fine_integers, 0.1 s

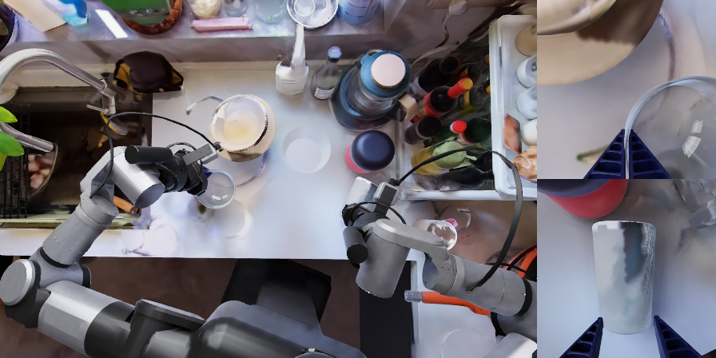R 323 -101 328, 31 -3 -95, -10 -100 0, 45. L 284 328 294, 24 -30 -92, -63 -77 9, 5. Camera 285 108 1149, 4 7 -100, 35 -94 -5
32307,-10147,32789,30822,-1534,4901,4459,28409,32766,29371,27287,-9512,4946,498

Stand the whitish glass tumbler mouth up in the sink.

32293,-10140,32780,30826,-1547,4900,4464,27573,36393,29058,27849,-8235,5102,0
